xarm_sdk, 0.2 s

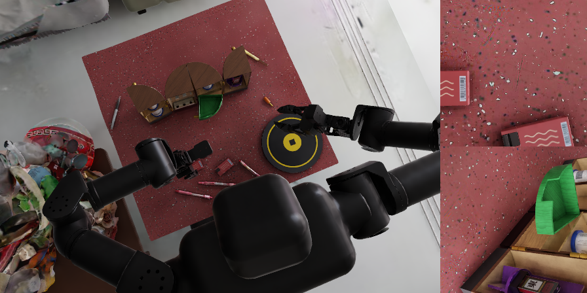R 305 -251 143, 53 63 -57, 76 -64 0, 39. L 277 104 75, 1 -19 -98, -100 -8 0, 53. Camera 138 42 1349, 12 -5 -99, -38 -92 0
right.set_servo_cartesian([304.8, -251.1, 143.4, 179.8, -54.9, 50.0])
right.set_gripper_position(352)
left.set_servo_cartesian([277.1, 103.9, 75.3, 179.9, -10.8, -85.1])
left.set_gripper_position(477)

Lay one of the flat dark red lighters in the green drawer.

right.set_servo_cartesian([305.1, -251.4, 143.5, 179.8, -54.9, 50.0])
right.set_gripper_position(351)
left.set_servo_cartesian([269.6, 105.7, 72.6, 179.9, -10.8, -84.2])
left.set_gripper_position(482)
